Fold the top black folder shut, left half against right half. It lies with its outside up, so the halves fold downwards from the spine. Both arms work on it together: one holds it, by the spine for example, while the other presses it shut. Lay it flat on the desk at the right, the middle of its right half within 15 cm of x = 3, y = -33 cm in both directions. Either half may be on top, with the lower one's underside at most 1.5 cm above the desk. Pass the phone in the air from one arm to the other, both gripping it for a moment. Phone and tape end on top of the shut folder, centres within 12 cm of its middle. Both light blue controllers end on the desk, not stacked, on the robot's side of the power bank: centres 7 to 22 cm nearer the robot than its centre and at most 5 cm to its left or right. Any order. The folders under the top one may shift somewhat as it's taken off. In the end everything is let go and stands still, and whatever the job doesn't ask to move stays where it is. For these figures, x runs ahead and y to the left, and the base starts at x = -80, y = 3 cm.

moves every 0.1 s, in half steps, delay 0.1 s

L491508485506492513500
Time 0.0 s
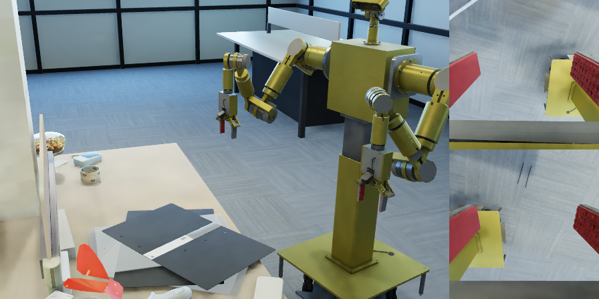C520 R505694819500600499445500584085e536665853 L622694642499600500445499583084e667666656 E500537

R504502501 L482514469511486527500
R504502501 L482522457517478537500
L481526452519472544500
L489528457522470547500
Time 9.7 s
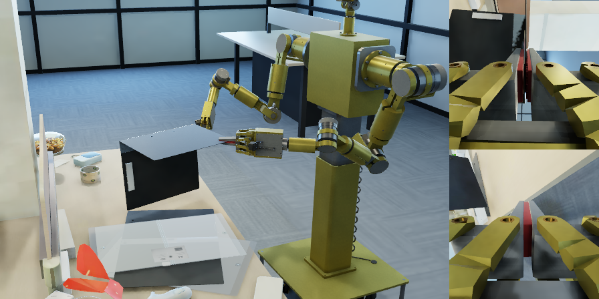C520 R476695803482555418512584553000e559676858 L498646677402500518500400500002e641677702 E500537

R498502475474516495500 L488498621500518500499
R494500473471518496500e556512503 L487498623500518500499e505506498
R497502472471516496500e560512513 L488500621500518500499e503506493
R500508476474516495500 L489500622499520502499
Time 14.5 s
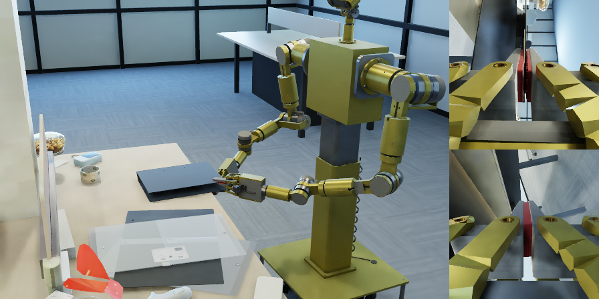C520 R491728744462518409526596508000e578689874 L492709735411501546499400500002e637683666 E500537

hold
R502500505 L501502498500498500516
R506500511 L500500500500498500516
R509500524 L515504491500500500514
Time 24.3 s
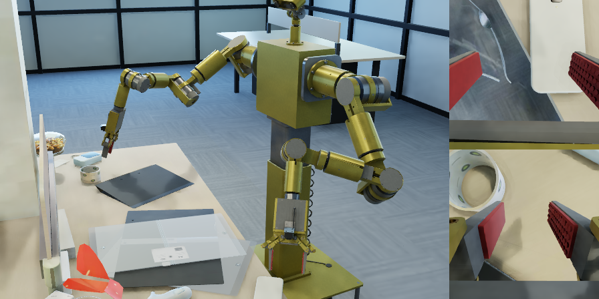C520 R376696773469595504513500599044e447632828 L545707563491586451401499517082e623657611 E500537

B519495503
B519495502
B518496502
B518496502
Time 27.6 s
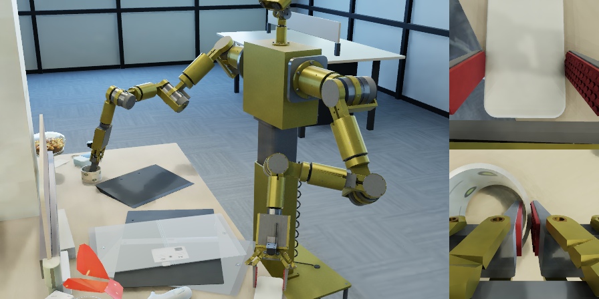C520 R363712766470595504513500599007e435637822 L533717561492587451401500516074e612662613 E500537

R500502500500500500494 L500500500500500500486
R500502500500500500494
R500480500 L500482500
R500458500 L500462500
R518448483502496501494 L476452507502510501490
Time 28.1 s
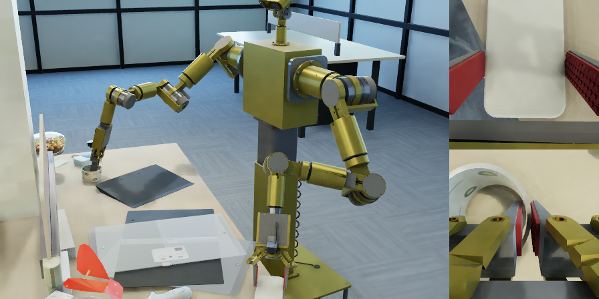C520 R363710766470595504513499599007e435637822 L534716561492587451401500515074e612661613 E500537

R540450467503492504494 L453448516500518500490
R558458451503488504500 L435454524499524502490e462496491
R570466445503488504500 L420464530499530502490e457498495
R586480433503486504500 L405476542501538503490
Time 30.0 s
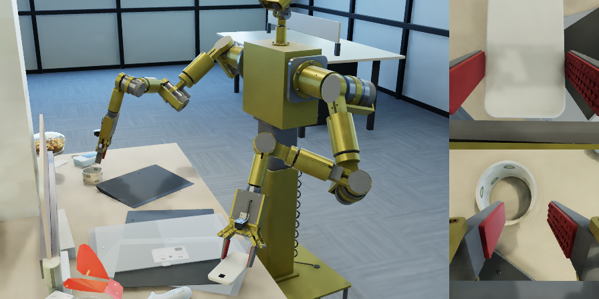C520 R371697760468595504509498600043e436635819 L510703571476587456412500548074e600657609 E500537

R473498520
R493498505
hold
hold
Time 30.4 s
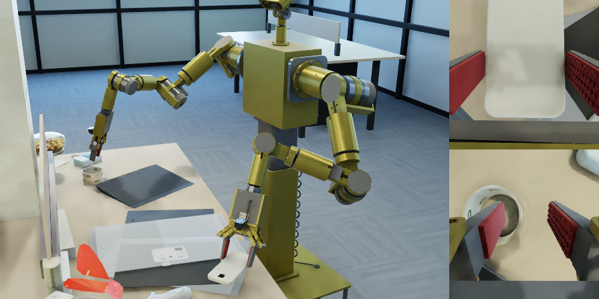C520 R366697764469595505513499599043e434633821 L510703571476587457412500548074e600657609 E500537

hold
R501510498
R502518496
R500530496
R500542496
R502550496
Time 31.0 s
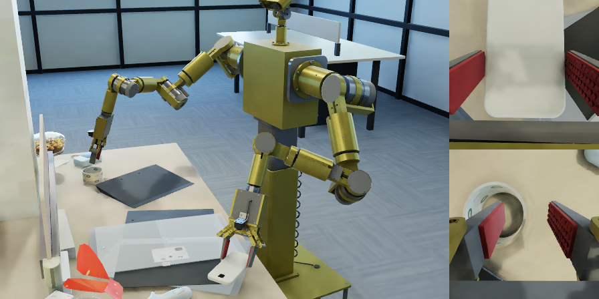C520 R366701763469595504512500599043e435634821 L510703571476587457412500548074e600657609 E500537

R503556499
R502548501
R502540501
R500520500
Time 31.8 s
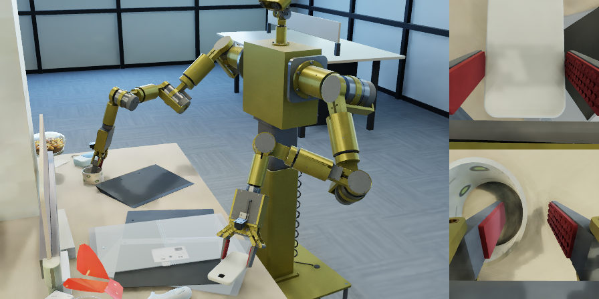C520 R366713763469595504512500599043e437639821 L510703571476587457412500548074e600657609 E500537

R500502500502500501460
R501500498500500500467
R500500500501500498486
R500502500500500500494
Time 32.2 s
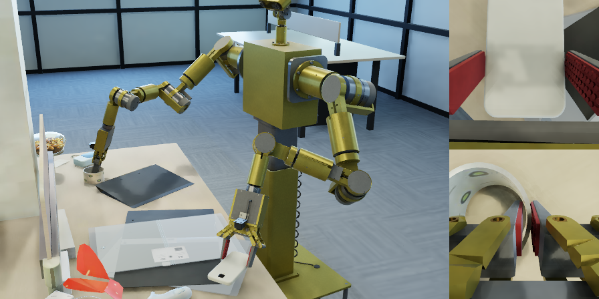C520 R366712763469595504512500599007e437639820 L510703571476587457412500548074e600657609 E500537

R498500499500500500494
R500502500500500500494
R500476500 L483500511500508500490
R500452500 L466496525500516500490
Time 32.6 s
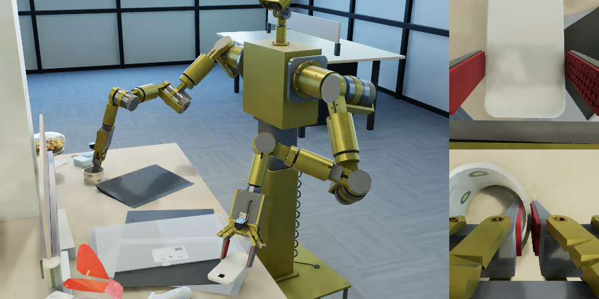C520 R366712762469595505512499599007e437638820 L510703571476587457413500549074e600657609 E500537

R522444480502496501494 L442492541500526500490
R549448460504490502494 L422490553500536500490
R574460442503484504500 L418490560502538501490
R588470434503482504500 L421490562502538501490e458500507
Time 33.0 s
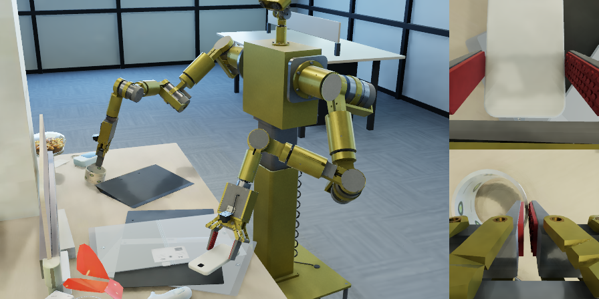C520 R373701757468595505508498600002e437636817 L497701581467587463425500566074e594656608 E500537

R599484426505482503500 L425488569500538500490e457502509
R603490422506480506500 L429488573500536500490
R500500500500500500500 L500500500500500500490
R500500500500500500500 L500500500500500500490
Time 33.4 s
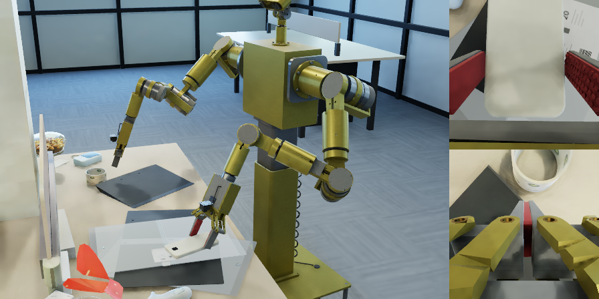C520 R390698745465594504496495600000e442639809 L483699593459587472442499582074e587655609 E500537

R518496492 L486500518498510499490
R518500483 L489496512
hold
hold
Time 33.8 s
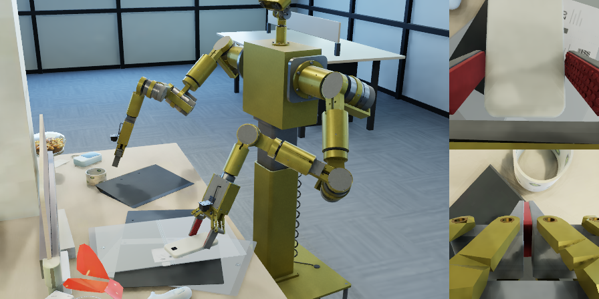C520 R392697744464593504495494600000e442639809 L483700594459587472444500583074e586655609 E500537

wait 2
R482500513498504499514
R466502525496508498510
R446502541496512498526
R434502551496516495518
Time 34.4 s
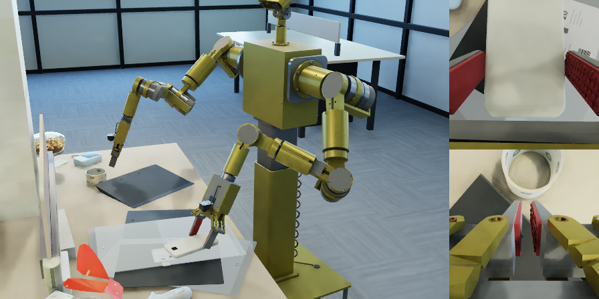C520 R386697748465594504499495600011e441638812 L483700594459587472444500583074e587655609 E500537

R434506551496516495529
R436510547495516497520
R453526536496512498517
R472542523498506499507
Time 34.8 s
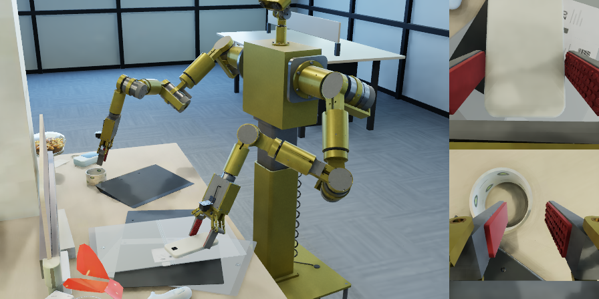C520 R373699757468595504511499599040e437636817 L483700594459587472444500583074e587655609 E500537

R488554509
R497562505
R501554503
R504542502
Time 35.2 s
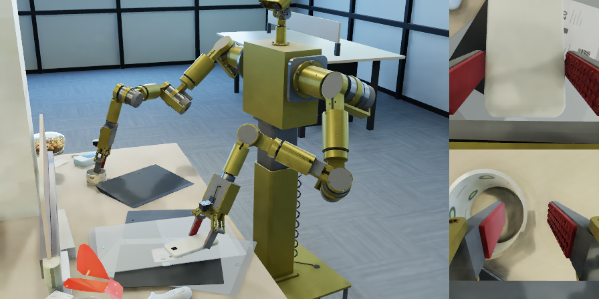C520 R371710759469595504512500599043e438639819 L483700594459587472444500583074e587655609 E500537

R502522501
R502508501
hold
hold
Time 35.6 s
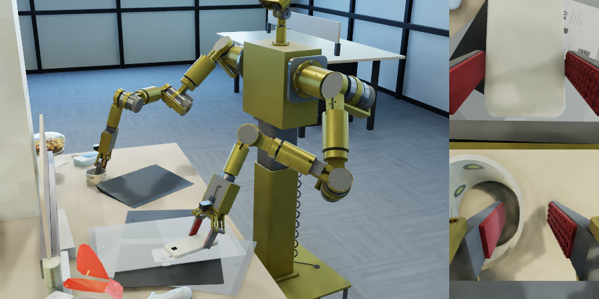C520 R371714760469595504512500599043e438641819 L483700594459587472444500583074e587655609 E500537

R500502500500500500460
R500500500500500500460
R500500500500500500467
R500502500500500500487
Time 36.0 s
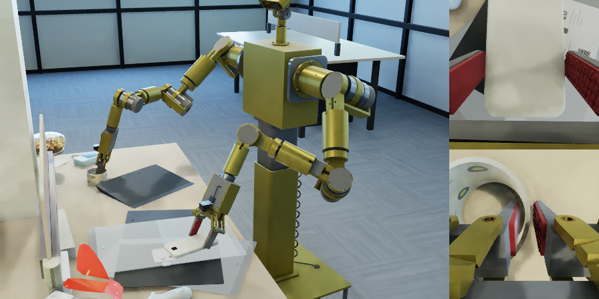C520 R371713760469595504512500599011e438641819 L483700594459587472444500583074e587655609 E500537

R499502502500500500494
R500500500500500500494
R500500500500500500494
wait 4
R500498500
R500494500
R500488500
R500484500
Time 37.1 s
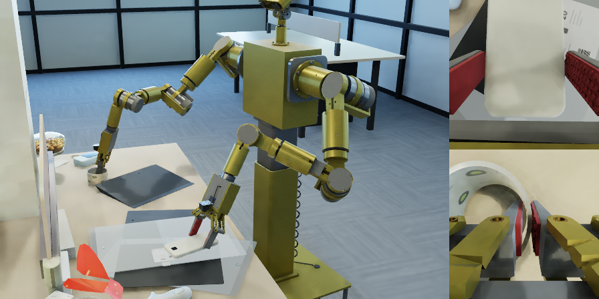C520 R371713760469595504512500599007e438641819 L483700594459587472444500583074e587655609 E500537

R498486499
R498490499
R500496500
hold
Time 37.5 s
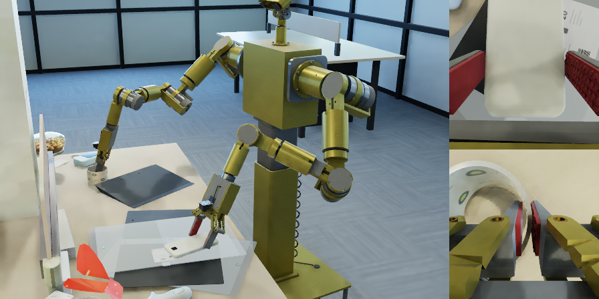C520 R370711760469595505512499599007e438640819 L483700594459587472444500583074e586655609 E500537

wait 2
R500494500 L494502506500504500490
R500486500 L491500513500506500490
R504480497 L485498528500512500490
R505476496 L479496539500518500490
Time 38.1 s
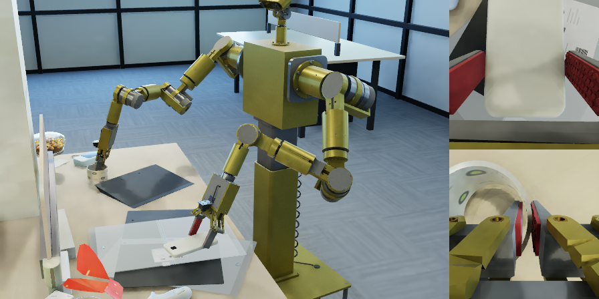C520 R371709760469595505512499599007e438639819 L482700596458587473447500585074e586655609 E500537

R513480489500496500494 L473494547502522501490
R524486481502494501494 L470492552502524501490
R537492472504492502494 L471494555500522500490
R547496464504490502494 L471494555500522500490
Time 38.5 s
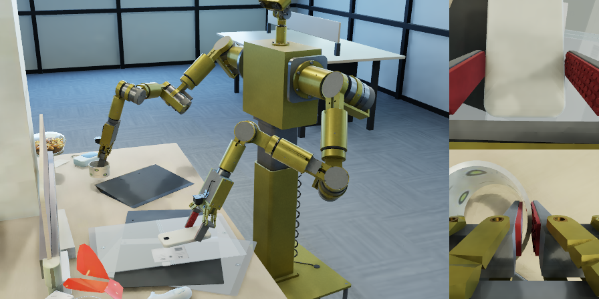C520 R374704757468595504509499600007e438639817 L476699606455587481461500592074e583654609 E500537

R550500461502490501494 L474494557500524500490
R551502459501490503494 L475492555500524500490
R553502460503488504494 L477494556500524500490
R555502461504488502494 L479492557500524500490
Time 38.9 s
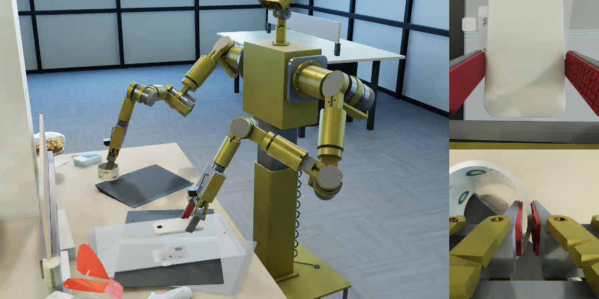C520 R385704749466594504502497600007e441641813 L471697617452587489478500598074e579653609 E500537

R553502460504488502494 L480492559500522500490e477504513
R553502460504488502494 L481494560502522501490e477506513
R550502461504490502494 L483494561502524501490
R547502464501490503494 L485494558500522500490
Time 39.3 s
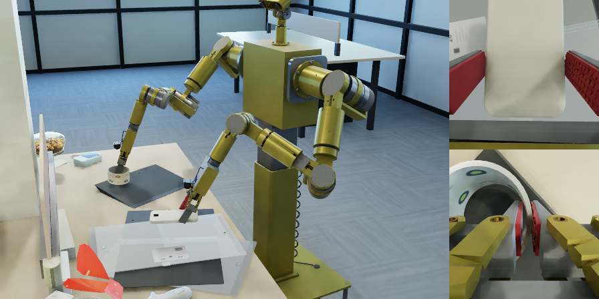C520 R396704741465593503493494600007e445643808 L467696630451587498496499600074e574653611 E500537

R538508471501492503494 L487492559500522500490
R529514479502494501494 L487492561500524500490
R517516489 L486494560500524500490
R506518497 L486494560500522500490
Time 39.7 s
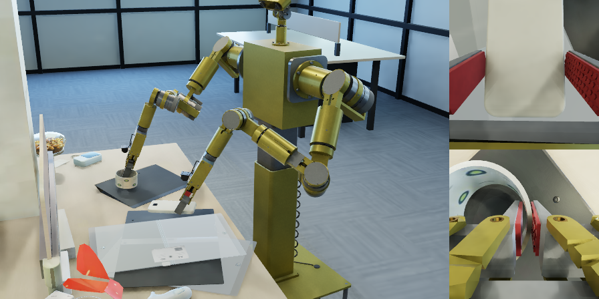C520 R403706735463593502488493599007e448644805 L464694643451587507513499599074e570652613 E500537

R500510500500500500517 L488494560501522503490
R500502500500500500517 L489492562501524503490
R500500500500500500516 L490494561500524500490
R500500500500500500506 L487492559500522500490
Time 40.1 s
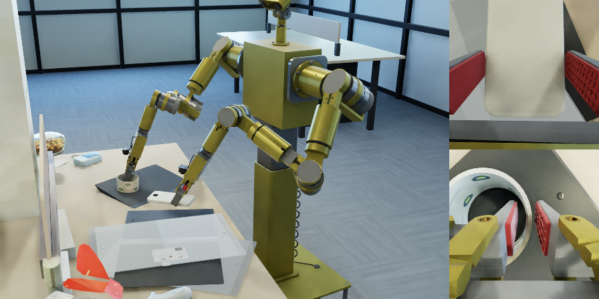C520 R403707735463593502488493599020e449645805 L462693656453587515530499595074e565651615 E500537

R500480500 L486494560500522500490
R500458500 L485494562500524500490
R504438497499504497500 L484492559500524500490
R509428496497510496500 L484492559500524500490
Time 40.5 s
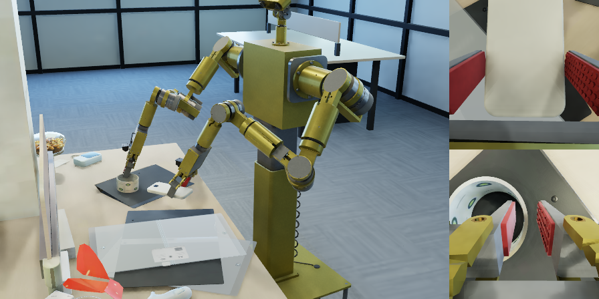C520 R403702736463593503488492599022e448643804 L459691668456587523546499589074e558649618 E500537

R522438489493520492510 L482492559500522500490
R532450488489530487510 L481492560502522501490e461498534
R542464486487540482517 L481492560502524501490e461500538
R549474481485546478512e498466483 L481492560500524500490
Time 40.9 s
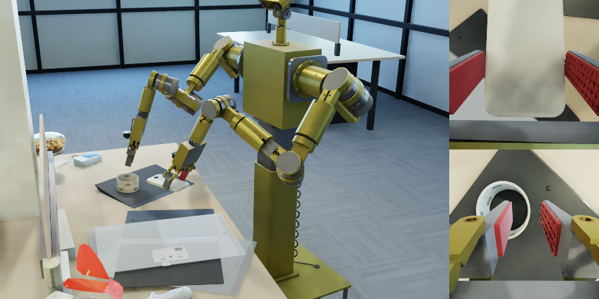C520 R409690734471596503507499600030e449636799 L455690681461587531561499579074e550647623 E500537

R553478481483546477518e493470492 L481492560500524500490
R549474485485546478513 L481492560500524500490
R551478485485548476518 L481492560500522500490
R553478481484548475512 L481490560502522501490e461490547
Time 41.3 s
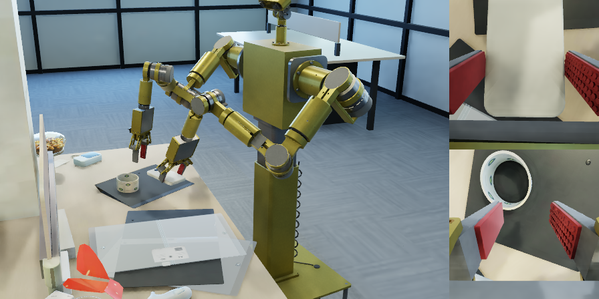C520 R420685731488599499543506590049e449632796 L452689693467587537574499567074e542644630 E500537

R553478481483548477518e492502511 L481492560502524501490e462490550
R552478483485548478513e486506517 L480492562500524500490
R545478488486548479518 L482492554500522500490
R550478484483548477513 L484492551500520500490
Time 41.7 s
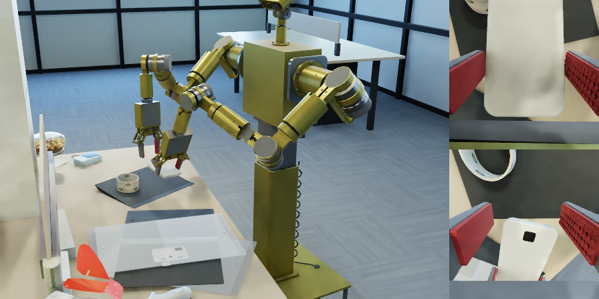C520 R431680727503599488574506567067e450633797 L448687705474587543585499553074e534640639 E500537

R544484485485538481514 L489494537500512500490
R535490489491530484509e490516519 L492496523502508501490
R519494494496516491506e480502521 L497498510
hold
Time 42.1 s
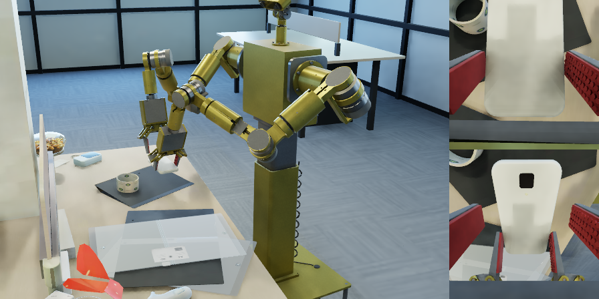C520 R439677724512597478590499544080e451638798 L446687712478586545589499545074e530637644 E500537

hold
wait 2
R500510496499498502500
R502520492
R502536492e482508525
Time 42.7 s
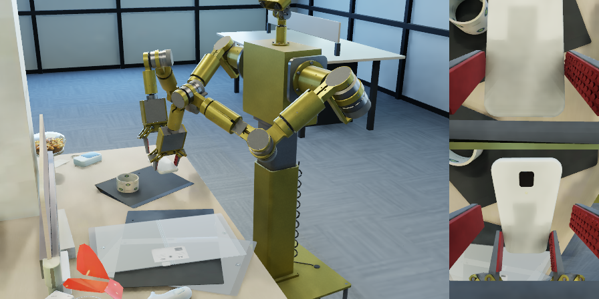C520 R440678724511597477590500544080e450639800 L446687712478586545589499545074e530636644 E500537

R502548492e478510533
R496544503
R499536502
R499520502500498500479
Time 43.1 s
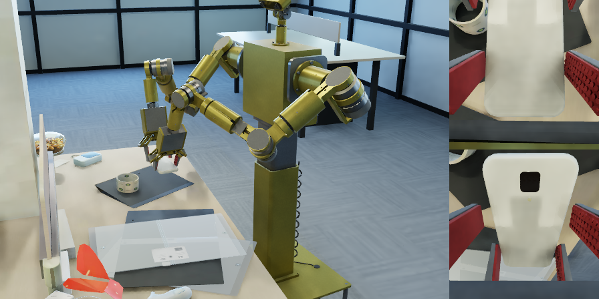C520 R440686722511597477589500545080e448640804 L446686712478586545589499545074e530636644 E500537

R501506503500498500479e488498514
R500500500500500500483e487496511
R496502503500500500487
R499502502500500500487
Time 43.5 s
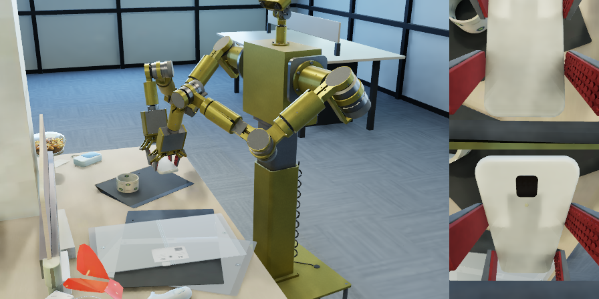C520 R440688722512597477589500545074e447641805 L446687712478587545589499545074e530636644 E500537

R500502500500500500487
hold
hold
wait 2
L500500500500500500514
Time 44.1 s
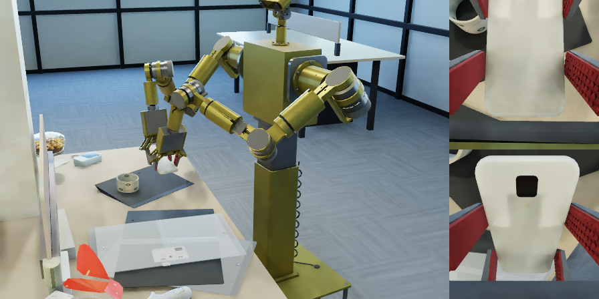C520 R440687722512597477589500545074e447641805 L446687712478586545589499545074e530636644 E500537

L500500500500500500510
L499500502500500500509
Re487492511 L500502500498498499505
Re482488513 L507482488
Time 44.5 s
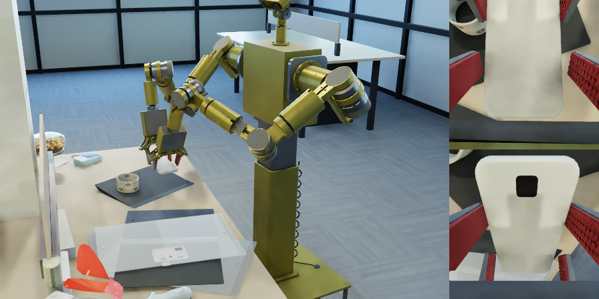C520 R440688722512597477589500545074e446641806 L446686712478586545589499545081e530636643 E500537

R496500503 L511460476
R485514533501490503490 L513464441500488500500
R471528562504480505490 L518476412501478498500
R454544594507472504490e461508572 L518494390499470497495
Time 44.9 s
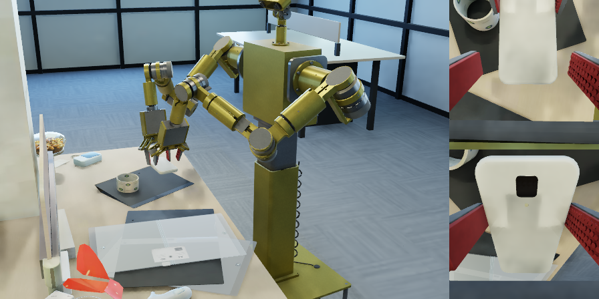C520 R438690727511597478586502550074e443641810 L448679704476586544587499550081e532635638 E500537

R446552609509466505490e461512586 L519504379498464499495
R448556601509472505490 L522514371498460499492
R460556583507476504490 L522520366499458497495
R473558558504484502490 L523522365499458497500
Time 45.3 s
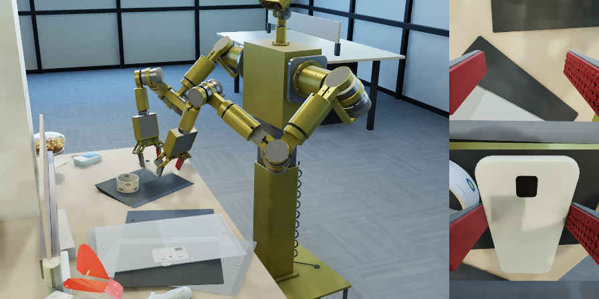C520 R427700747512598486573501569074e438644824 L452680679466587536570498571074e544640625 E500537

R484560539502490501490 L523520365499456497500
R494552520 L523520365499456497500
R501542507 L523522365499458497500
R504522502501500498514 L523522363499458497500
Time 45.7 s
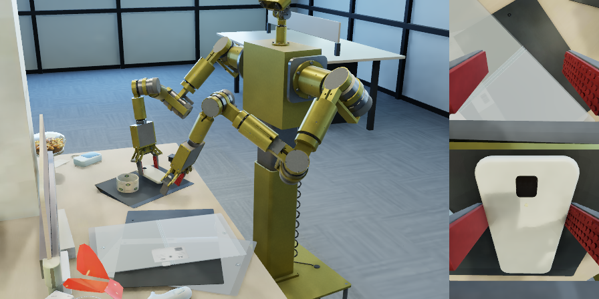C520 R424711754512599488568501574074e438648831 L456684650458588523544498590073e557644615 E500537

R502506501501500498510 L524520366499456497500e543518482
R500500500500502500509 L524520366499456497500e538516489
R503500499500500500506 L523522367500458496500
R502474501 L523520365500458496500
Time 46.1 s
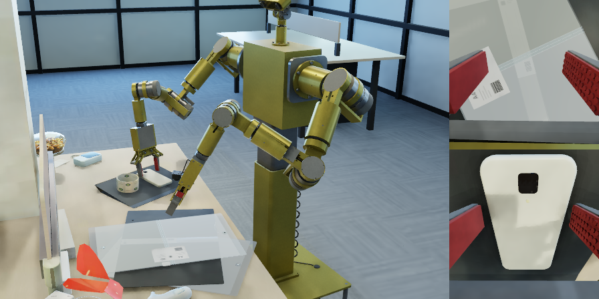C520 R424713754512599489568500574080e438648831 L461687622454588509514497599073e566647611 E500537

R502448501 L523518365499456497500
R500418500e490472481 L524520366499456497500
R501396498e487462473 L524520366499458497500
R501410494 L523520367499458497500
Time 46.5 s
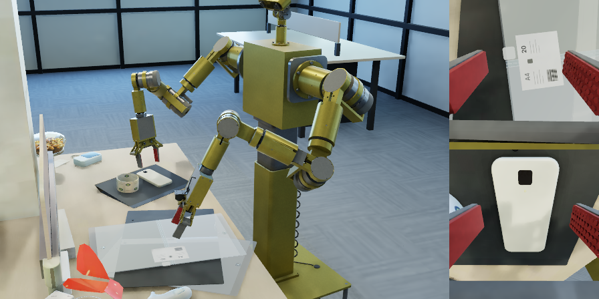C520 R425700754512599490567500574081e437644828 L466691593456590494482498598073e571646608 E500537

R500430496 L523520367499456497500e492492498
R501464498 L523518367499456497500e484486500
R499488497 L523518369499458497500
L518514390499464497500
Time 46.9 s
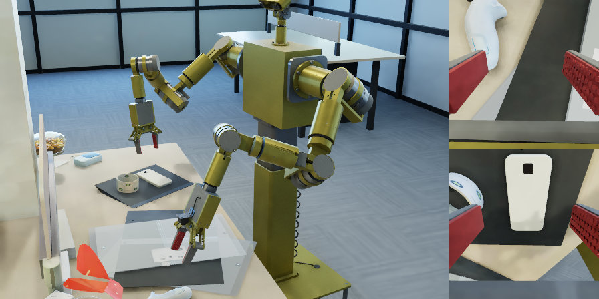C520 R424688753512599488567501574081e435638825 L472696563462590480452499587073e571643607 E500537

L515510413499472497500
L506504455500486500500
L501500489
hold
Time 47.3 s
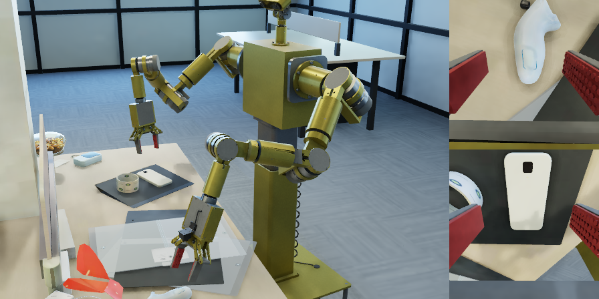C520 R425688753512599488567501574081e435638825 L474697548467591474438500579073e567639606 E500537

hold
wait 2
L497510501500502500500
L493522501500508500500
L492536502500510500500
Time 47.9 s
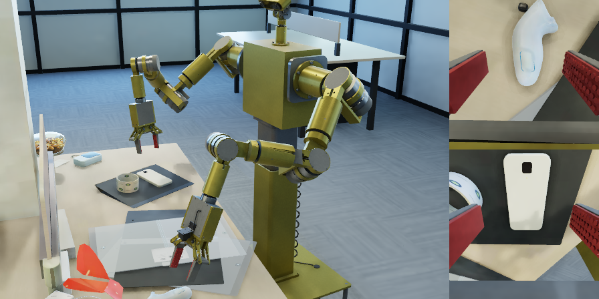C520 R425687753512599488567500574081e435638825 L473698548466590474439500579073e568639606 E500537

L493546501501510498500
L497554501501508498500
L499556502
L501548503
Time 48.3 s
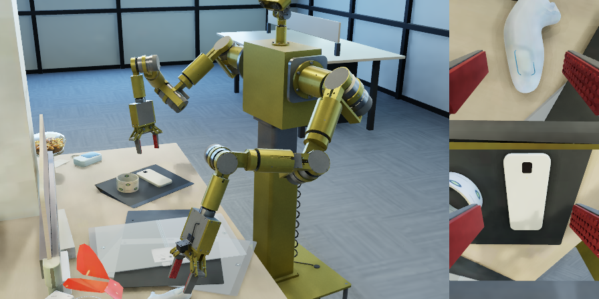C520 R425687753512599488567500574081e435638825 L472708548464590476444500583073e568641607 E500537

L502538501
L502520501
L502508501
hold
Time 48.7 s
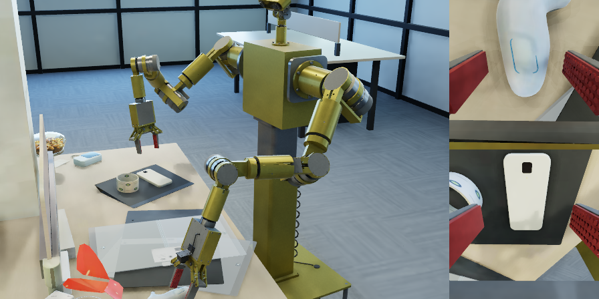C520 R425687753512599488567500574081e435638825 L472714549465591477444500583073e568643608 E500537

hold
hold
L500500500500500500460
L500500500500500500460
L500502500500500500467
